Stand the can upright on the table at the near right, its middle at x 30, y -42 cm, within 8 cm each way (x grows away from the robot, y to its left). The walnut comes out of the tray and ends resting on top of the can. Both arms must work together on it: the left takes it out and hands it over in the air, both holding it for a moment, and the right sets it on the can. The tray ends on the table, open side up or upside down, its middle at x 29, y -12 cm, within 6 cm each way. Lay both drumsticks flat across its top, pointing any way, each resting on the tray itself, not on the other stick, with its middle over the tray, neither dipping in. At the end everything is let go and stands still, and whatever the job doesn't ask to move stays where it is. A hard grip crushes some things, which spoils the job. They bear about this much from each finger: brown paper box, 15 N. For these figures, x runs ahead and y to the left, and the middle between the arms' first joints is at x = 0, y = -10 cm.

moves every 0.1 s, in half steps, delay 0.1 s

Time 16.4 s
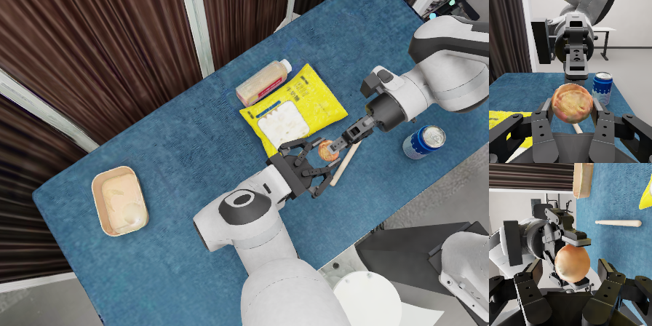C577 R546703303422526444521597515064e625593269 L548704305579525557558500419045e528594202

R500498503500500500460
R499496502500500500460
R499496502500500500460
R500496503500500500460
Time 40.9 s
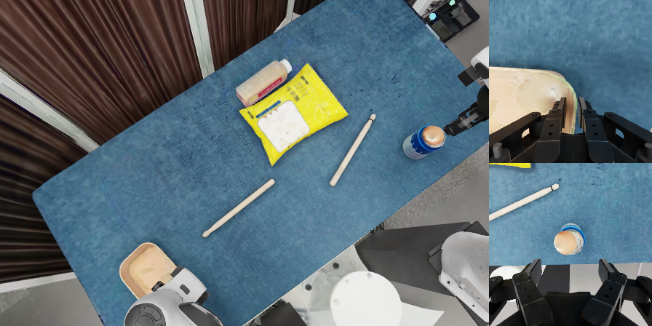C577 R616695320500600500581500558070e671596220 L469746219501600498582498443016e524591187

L656484532505406504500
L651486542505410504500
Re509502504 L646488549503414502500
Re509502504 L638490553503422502500
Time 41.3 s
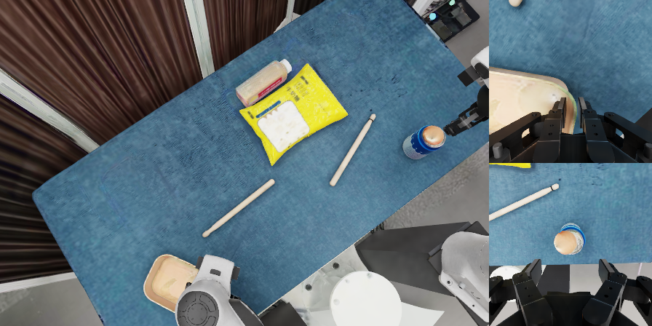C577 R616695320500600500581500558070e671596220 L490745227501600498599499485016e532589184

L633492556503426502500
L629494558503432502500
L625494556503438502500
L623496556504446501500
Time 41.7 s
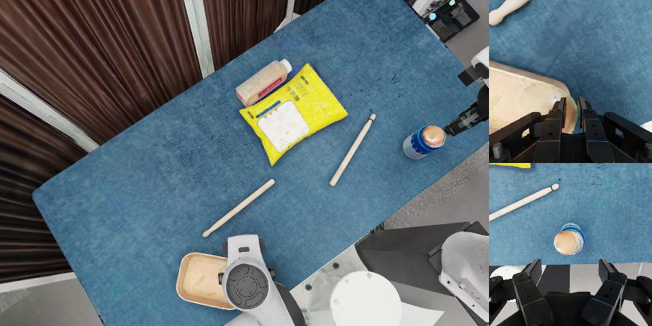C577 R616695320500600500582500558070e672596220 L508745238500600499598500519016e539588185

L620496557503454500500
L616496559503460500500
L613498562500466500500
L615500563500470500500
